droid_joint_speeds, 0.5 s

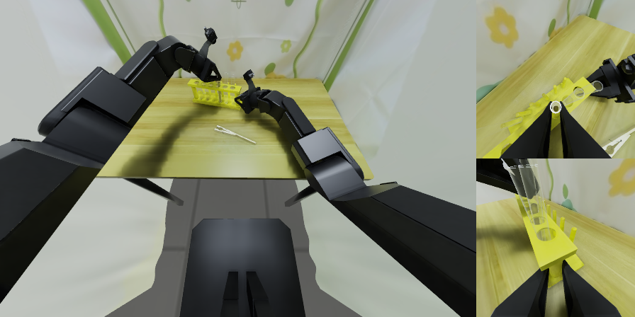R joints -41 5 27 -59 -23 28 28, 734 21 45, 61 69 -38, 75 -66 0, 20. L joints 61 -22 -46 56 56 -32 -52, 758 102 127, 45 -59 -67, -79 -61 0, 12. Torso joints 120. Base. Camera 217 26 426, 49 -1 -87, 0 -100 1

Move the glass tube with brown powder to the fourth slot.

[0.00, 0.00, 0.00, 0.00, 0.00, 0.00, 0.00, 0.62, 0.00, 0.00, 0.00, 0.00, 0.00, 0.00, 0.00, 0.73, 0.000, 0.000, 0.000, 0.000]
